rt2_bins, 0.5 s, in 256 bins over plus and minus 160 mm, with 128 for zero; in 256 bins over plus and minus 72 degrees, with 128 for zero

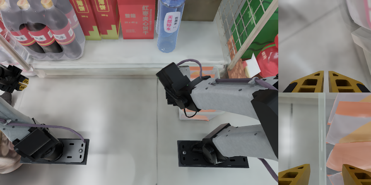R 212 -168 125, 47 -12 -88, 0 -99 13, 38. L 277 466 75, 21 -13 -97, 86 -45 25, 4. Camera -93 -45 783, 43 4 -90, 2 -100 -3

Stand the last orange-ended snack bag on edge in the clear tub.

0 129 128 129 128 128 128 152 128 128 128 128 128 128 245
